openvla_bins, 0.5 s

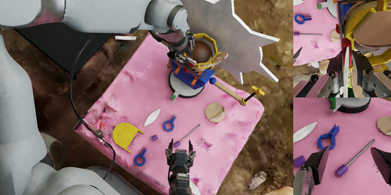R 132 169 1178, 12 -61 78, 99 6 -10, 64. L 136 -118 978, 36 31 88, 59 -81 5, 13. Camera 1275, 0 -26 -97

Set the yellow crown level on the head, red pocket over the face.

128 128 128 128 128 128 164 128 131 136 128 128 128 0
